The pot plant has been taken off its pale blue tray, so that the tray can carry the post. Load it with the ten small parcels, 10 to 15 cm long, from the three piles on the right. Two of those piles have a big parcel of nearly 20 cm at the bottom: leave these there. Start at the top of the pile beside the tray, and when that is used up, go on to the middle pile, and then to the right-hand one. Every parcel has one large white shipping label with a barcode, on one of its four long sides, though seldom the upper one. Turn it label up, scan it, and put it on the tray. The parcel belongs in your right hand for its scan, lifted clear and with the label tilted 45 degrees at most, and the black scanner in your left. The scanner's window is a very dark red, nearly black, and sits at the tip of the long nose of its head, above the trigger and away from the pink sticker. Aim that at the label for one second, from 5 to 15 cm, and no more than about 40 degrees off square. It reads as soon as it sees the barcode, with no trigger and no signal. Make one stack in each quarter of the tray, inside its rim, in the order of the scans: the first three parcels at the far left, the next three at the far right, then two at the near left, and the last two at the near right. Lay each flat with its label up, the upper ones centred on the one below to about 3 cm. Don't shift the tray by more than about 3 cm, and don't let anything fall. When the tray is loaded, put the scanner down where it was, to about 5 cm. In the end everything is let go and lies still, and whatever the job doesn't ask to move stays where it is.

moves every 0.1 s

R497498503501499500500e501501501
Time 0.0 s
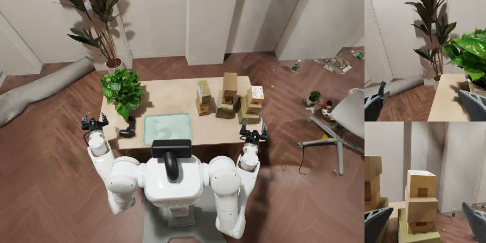C561 R603756392529502596595494471082e551757258 L357761410464517592593515533082e419766283

R489494512503497502500e505503506
R478488525505495504500e511506513
R467480535508492505500e517508519
R455474543509489506500e522508525
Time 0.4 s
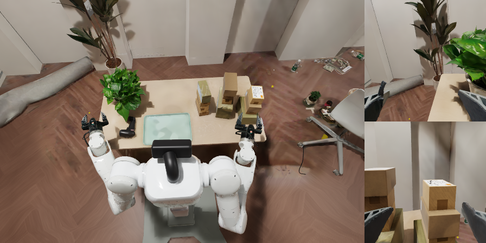C561 R593751402521496598598502479082e556759264 L357761410464517592593515533082e419766283

R445470547509487507500e526508531
R436466547509485508500e529506536
R429466545509484507500e532503541
R425467540507483506500e534499544
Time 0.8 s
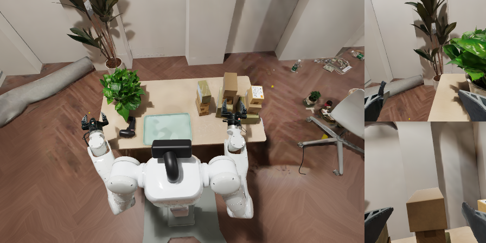C561 R571740418505487599599514497082e566761276 L357761410464517592593515533082e419766283

R423472534504483505500e534495546
R424478527501484502500e535489547
R428488520498484500500e535483545
R436498513496486497500e534477542
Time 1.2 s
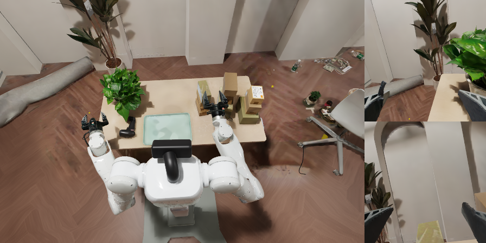C561 R540733429484486598596521519082e579757294 L357761410464517592593515533082e419766283

R449508508494489495500e533473539
R462517504492492493500e531469534
R477524502491495491500e528466529
R491529501490498490500e526465524
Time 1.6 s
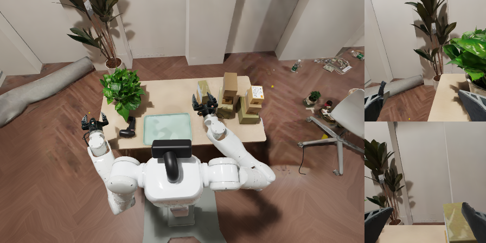C561 R523742430472502596595515528082e592744309 L357761410464517592593515533082e419766283

R506531500490501489500e523465518
R517531499491503489500e520467512
R524528498491504490500e516470508
R527525497492505491500e513473505
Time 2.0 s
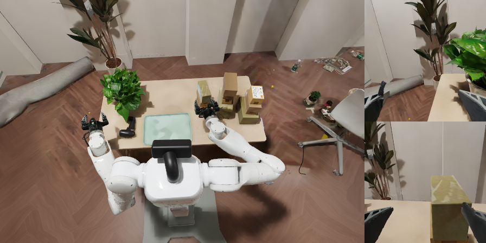C561 R529755429477519595597506522082e599733314 L357761410464517592593515533082e419766283

R527519498494505492500e510478503
R522514498496504494500e507484501
R515507499498503496500e504490500
R507503500e502496500
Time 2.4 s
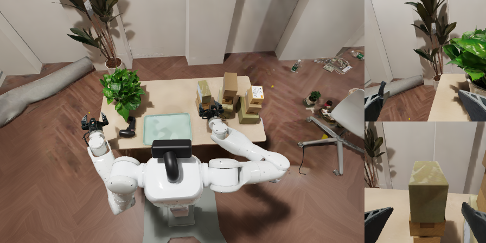C561 R536760428483525595598500518082e602727314 L357761410464517592593515533082e419766283

R502500501
hold
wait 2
R500502505
R500503509
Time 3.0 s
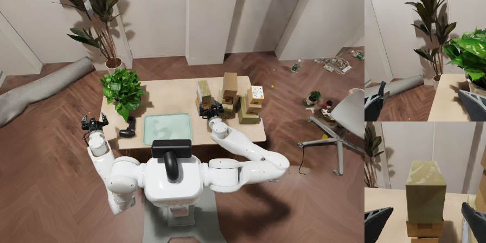C561 R537761429484526595599499517082e602727315 L357761410464517592593515533082e419766283

R497505519
R495507526501499500500
R494507529
R494507529
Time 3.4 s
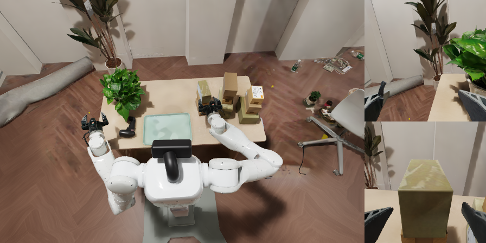C561 R535764439483526595598499517082e597733320 L357761410464517592593515533082e419766283

R494505528
R494504526
R495503519
R496502512
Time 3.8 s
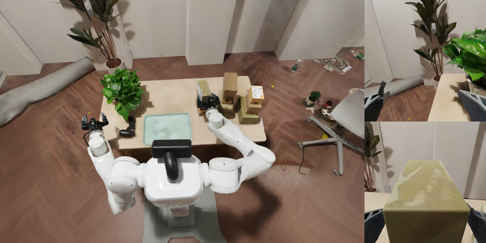C561 R534766448483525595598500517082e592737326 L357761410464517592593515533082e419766283

R498501505500499500460
R499500502500499500460
R499499501500500500460
R500499500500500500460
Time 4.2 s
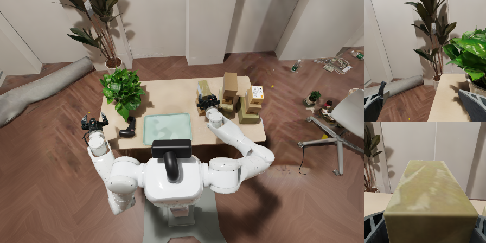C561 R533766449483525595598500518058e591737327 L357761410464517592593515533082e419766283

R500500500500500500460
R500500500500500500460
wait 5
R499496500 L502501500499502503500
R499493500 L504501499499503506500
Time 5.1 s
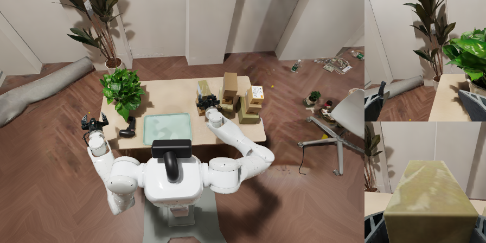C561 R533766449483526595598500518057e591737327 L357761410465516592593516533082e419766283

R493487497498495496490 L508504498497507514500
R487482494497490492490 L512507498495511519500
R479480489495483487490 L515510497492513523500
R473484484493478482490 L517510496491514526500
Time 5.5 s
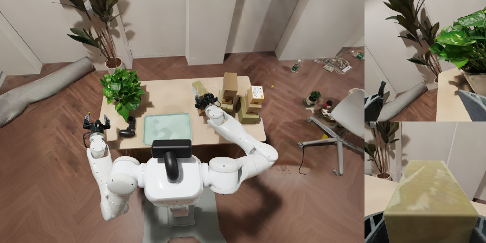C561 R525762445469537588592488537057e594731328 L362762409475514596587547516082e412761275

R475489482493476480490 L518510496491515526500
R476495480492474478490 L517511496490516526500
R483504478492475477490 L516511496490515525500
R488507478492476477490 L516510496490515524500
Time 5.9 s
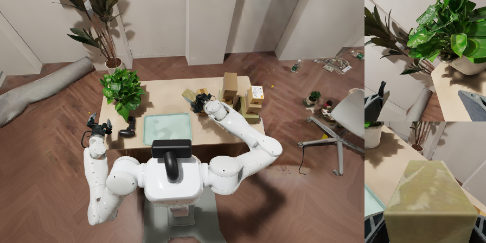C561 R516764434455560566564469571057e596722333 L369766407490521597564576490082e401752269

R497515477491477476490 L517510496490515524500
R501517478491477475490 L516508496490515524500
R508521477491479474490 L516508496491515522500
R513521477491480473490 L516507496491516522500
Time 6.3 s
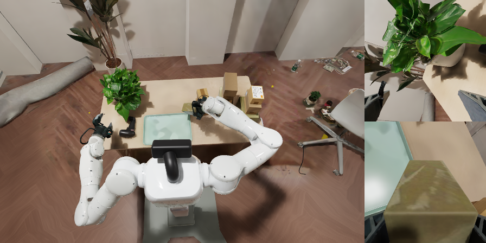C561 R518774422465584541523465591057e594714340 L376770406502533594531589468082e392743268

R522521477491481472490 L515507496491516523500
R528520479491482471490 L515506497492517523500
R536517481491483472490 L515507496492517522500
R541515482491483473490 L514507496493517522500
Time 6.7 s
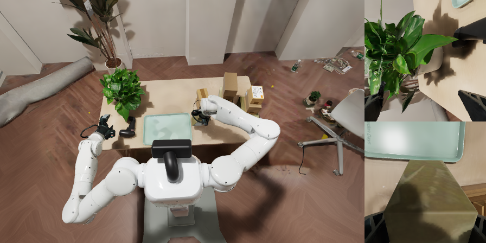C561 R531783412495597522486477596057e591705346 L382773405511547588492588454082e384734269

R548511485491484475490 L515507496493518521500
R550508486491485477490 L515507496493519521500
R543509491493488482490 L514506496493519521500
R533513494495491487490 L514507496493519520500
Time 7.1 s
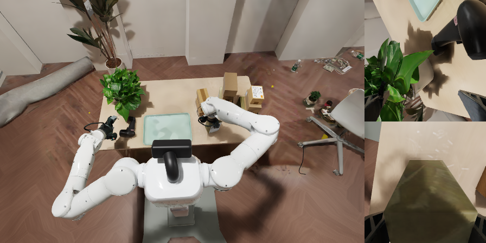C561 R550788407520597512462496593058e590699348 L388776403518560578453575453082e378726273

R519515497497495493490e496494504 L514507496493520520500
R509515498498498497490e495496505 L514507496493520520500
R503509501 L514506497494520520500
R500506501 L514507497494520520500
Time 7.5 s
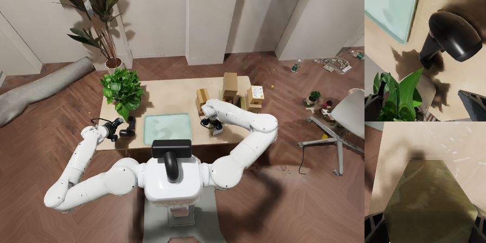C561 R554792406524596511460500591058e589698349 L393778401520571567425555463082e373718280

R499504500 L514507497494520520500
R500502500 L515507496494520520500
L515508495495520521500
L515508495495520521500
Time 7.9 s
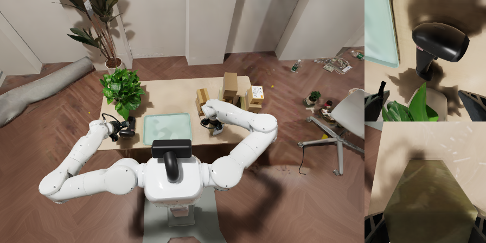C561 R554793407524596511460500591058e589699349 L398781401514581557405527484082e369710289

L514508496496518519500
L512506497497515518500
L509506496498510513500
L507504497499507508500
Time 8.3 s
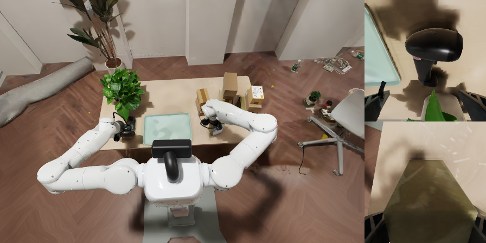C561 R554793407524596511459500591058e588699349 L402783400504586551400502505082e368703297

L503503498499504503500
Re498495502 L501501499
Re498495502
R500498502
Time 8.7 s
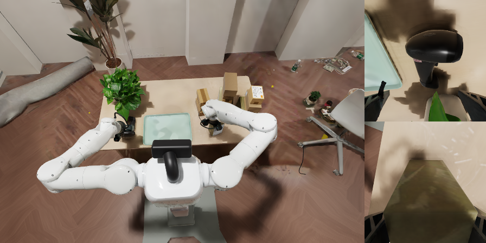C561 R554794406524596511459500591058e588698349 L403784399504587550400500508082e368703298

hold
hold
hold
R500500500500500500519
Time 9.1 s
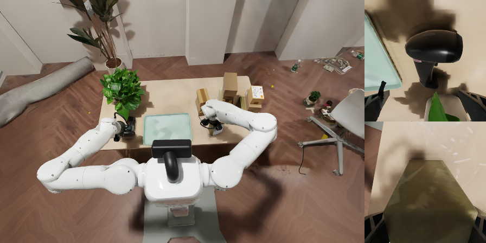C561 R554794406524596511459500591059e588698349 L403784399504587550400500508082e368703298

R500500500500500500519
R500500500500500500516
hold
hold
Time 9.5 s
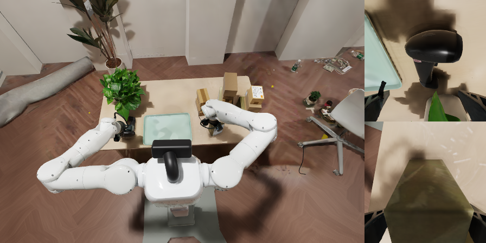C561 R554793406524596511459500591075e588697349 L403784399504587550400500508082e368702299

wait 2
R499496500 L501505503
R498492499 L501511506
R496484498 L501524511
R495478497501500500500 L501533515499499501500
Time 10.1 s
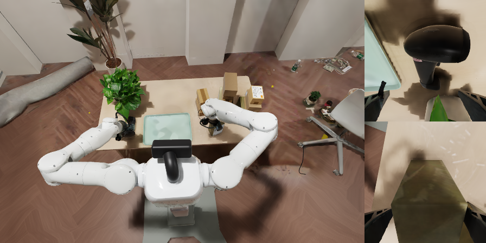C561 R552789406525596511459500591075e588695349 L404789404504586551400501507082e369698307

R498475500504495496500 L499538516
R502476500507490492500 L500538517
R508482501512483487500 L499534516
R512487502516479483500e503480493 L500529515
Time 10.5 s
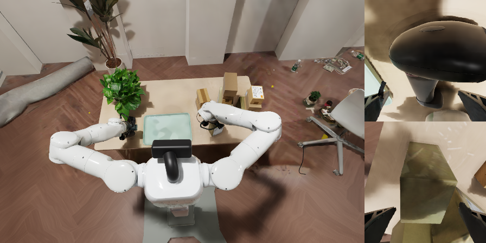C561 R554781407535589530443495582075e590690347 L404803410503587550400500507082e374693327

R514491501519477481500e502482493 L500525513
R514490503521475481500 L500522512
R512494499520474484506 L501515509e515498525
R512496496519474486506 L501510507e514494521
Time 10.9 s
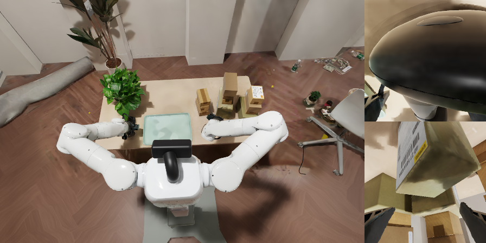C561 R559776410535563569415490552079e592686343 L404811415504587550400500507082e379694336

R509500489516473490500 L498505503500500501460
R507503484512471492500 L498502500500499500460
R505508476505469493500e531503447 L500501499500499500460
R502510471500468492500e526495447 L500501499500500500460e507493508
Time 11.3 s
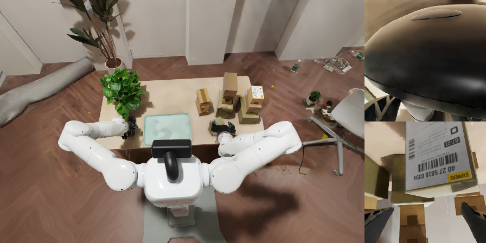C561 R559777405508549587401496511081e599685332 L404812416503586550400500506048e381693339

R501511469496474492500 L500501499500500500460e508492509
R499510472494476490500 L500501498499500500460
R496506481496482491500 L500501499499500500460
R499505486497488493500
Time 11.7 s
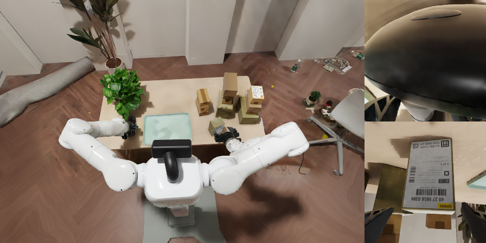C561 R557782393483555582403507475081e600677327 L404812416503586550400500507048e382691341

R499503493498494497500
R501501498 Le505495505
Le505495505
hold
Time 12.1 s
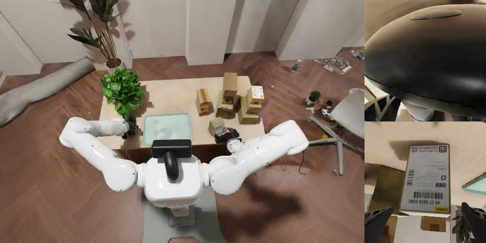C561 R557783392481556580404508472081e599675327 L404812416503586550400500507048e383691341

hold
hold
hold
hold
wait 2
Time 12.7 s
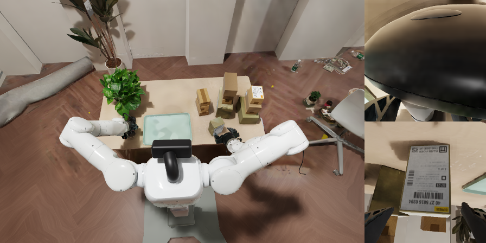C561 R557783392481556580404508472081e599675328 L404812416503586550400500507048e383690342

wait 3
R498504505
R496508510500498500500
R496510510
R496510509
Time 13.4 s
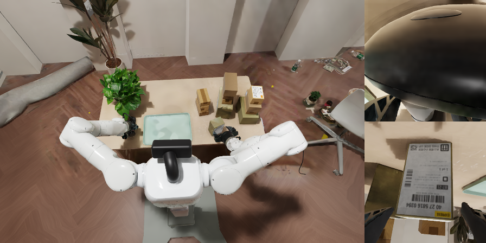C561 R556785396480556580405509470081e599679328 L404812416503586550400500507048e383690342

R495510508
R496510509
R501507506
R505504504
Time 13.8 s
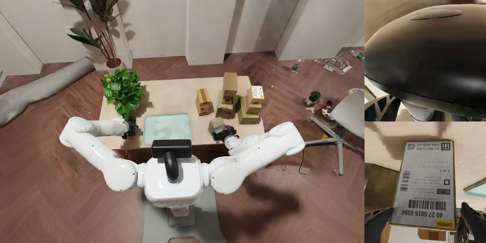C561 R555788399480556580405509470081e600682330 L404812416503586550400500507048e383690342

R506502503
R506501503
R504502504500500501500
R503503505500499501500
